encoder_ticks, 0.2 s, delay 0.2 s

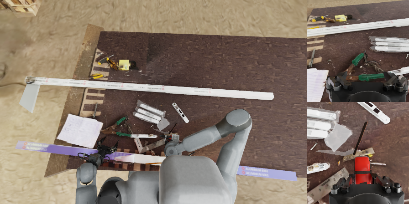R joints 33 63 -92 133 152 36 75, 298 -77 78, 34 -6 -94, -17 -98 0, 34. L joints 116 -69 -71 -137 -23 34 32, 294 323 142, 77 -23 -59, -28 -96 1, 89. Camera 59 59 1277, 41 0 -91, 2 -100 1
2420,2764,996,3561,3775,2458,2897,34,3373,1261,1235,495,1782,2436,2412,89

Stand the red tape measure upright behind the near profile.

2378,2763,985,3542,3733,2459,2897,0,3373,1261,1235,495,1782,2436,2412,89
